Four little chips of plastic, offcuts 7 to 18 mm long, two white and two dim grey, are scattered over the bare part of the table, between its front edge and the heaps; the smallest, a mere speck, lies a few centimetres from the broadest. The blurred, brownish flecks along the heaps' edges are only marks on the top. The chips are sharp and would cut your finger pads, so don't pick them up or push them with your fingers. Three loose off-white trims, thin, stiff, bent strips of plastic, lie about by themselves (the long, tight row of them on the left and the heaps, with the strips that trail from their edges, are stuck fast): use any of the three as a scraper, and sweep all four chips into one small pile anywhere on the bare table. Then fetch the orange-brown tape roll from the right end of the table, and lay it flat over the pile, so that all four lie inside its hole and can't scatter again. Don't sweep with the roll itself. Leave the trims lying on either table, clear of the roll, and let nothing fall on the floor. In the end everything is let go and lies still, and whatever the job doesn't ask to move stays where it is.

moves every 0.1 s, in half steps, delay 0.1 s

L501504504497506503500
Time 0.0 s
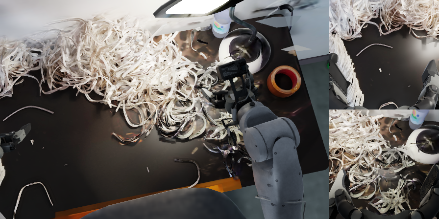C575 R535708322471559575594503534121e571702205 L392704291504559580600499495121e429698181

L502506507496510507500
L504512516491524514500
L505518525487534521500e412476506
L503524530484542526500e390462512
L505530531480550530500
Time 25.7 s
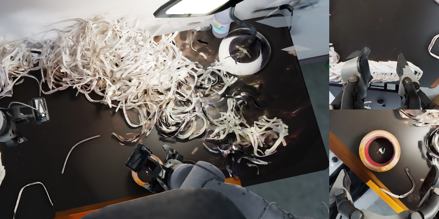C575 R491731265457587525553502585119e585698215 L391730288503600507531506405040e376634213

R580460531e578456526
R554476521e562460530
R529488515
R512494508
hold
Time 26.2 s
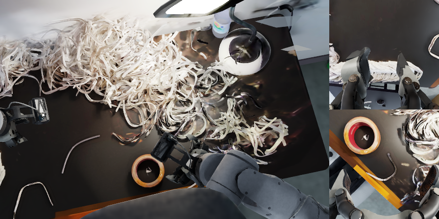C575 R505723270458587526553500585119e599691220 L391730288503600507531506405040e376634213

hold
hold
hold
hold
hold
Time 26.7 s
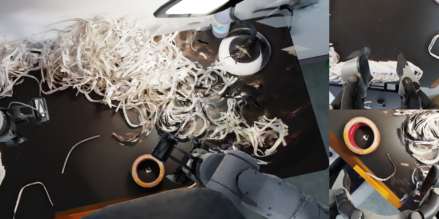C575 R505723270458587526553500585119e599690220 L391730288503600507531506405040e376634213

hold
hold
hold
hold
hold
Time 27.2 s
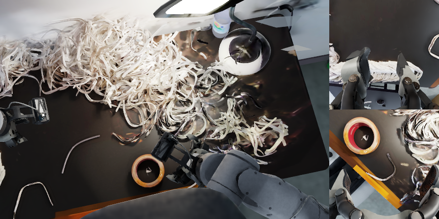C575 R505723270458587526553500585119e599690220 L391730288503600507531506405040e376634213

hold
hold
hold
hold
hold
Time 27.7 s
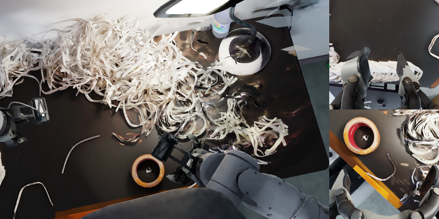C575 R505723270458587527553500585119e599690220 L391730288503600507531506405040e376634213

done
